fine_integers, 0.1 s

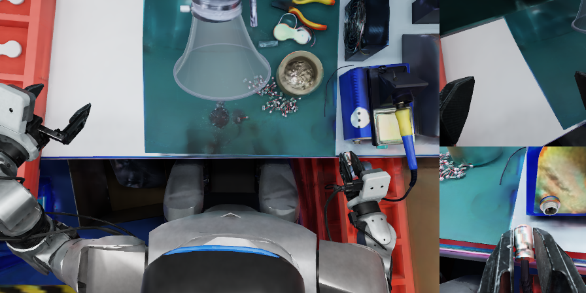R 128 -252 20, 88 16 -45, 14 -99 -8, 15. L 229 272 203, 71 -34 -61, -40 -91 4, 82. Camera 152 3 734, 0 3 -100, 0 -100 -3
12807,-25160,1962,-25547,-1199,-15686,1468,22912,27248,20304,25898,-5195,12522,8220

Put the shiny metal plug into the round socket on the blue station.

12922,-26652,2269,-25585,-705,-15892,0,22913,27252,20308,25899,-5195,12525,8220
